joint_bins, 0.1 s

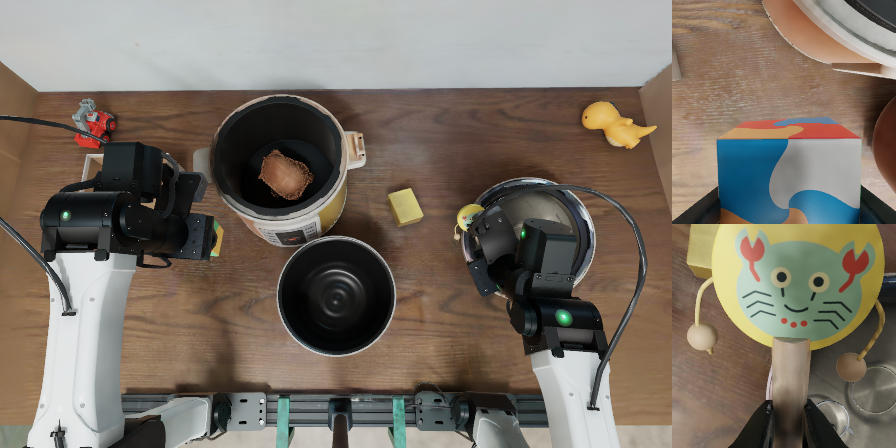R joints -3 66 55 -46 -4 -29, 299 -261 192, 55 2 -83, 37 -90 22, 14. L joints 0 92 99 -87 5 6, 305 238 251, 16 -8 -98, -10 -99 6, 51. Camera 156 0 858, 27 1 -96, 0 -100 -1

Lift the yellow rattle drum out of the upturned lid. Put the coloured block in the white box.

132 126 125 132 127 124 25 138 136 134 127 131 134 128
